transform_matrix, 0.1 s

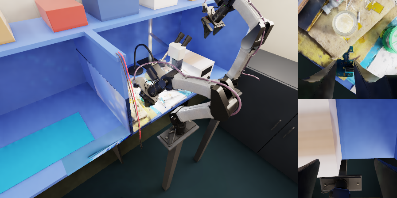R 274 -280 307, 50 -1 -86, -3 -100 -1, 87. L 205 291 83, 52 37 -77, 63 -78 5, 27. Camera -284 658 713, 56 -44 -70, -62 -79 0
right matrix: 0.864 -0.033 0.503 0.274 -0.032 -0.999 -0.011 -0.280 0.503 -0.006 -0.864 0.307; gripper: 0.087
left matrix: 0.581 0.628 0.519 0.205 0.510 -0.777 0.370 0.291 0.635 0.050 -0.771 0.083; gripper: 0.027

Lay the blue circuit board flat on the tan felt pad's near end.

right matrix: 0.863 -0.033 0.504 0.274 -0.032 -0.999 -0.011 -0.280 0.504 -0.006 -0.864 0.307
left matrix: 0.384 0.816 0.433 0.203 0.608 -0.576 0.546 0.313 0.695 0.054 -0.717 0.100; gripper: 0.016
